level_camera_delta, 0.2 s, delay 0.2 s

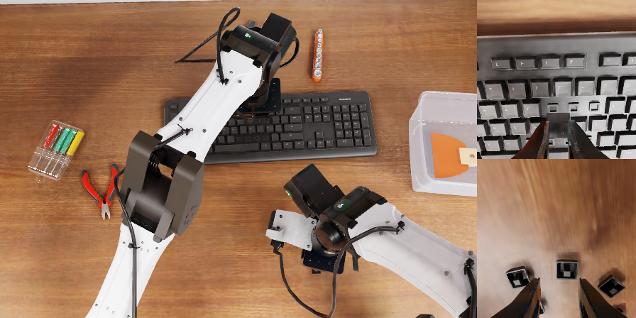R 151 862 163, -2 100 2, 23 -2 97, 27. L 33 841 422, 2 100 9, 100 -3 3, 14. Camera 897, 1 93 36, 100 -1 0

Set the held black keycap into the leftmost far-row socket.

R499500505501501500499 L495512498498497502497
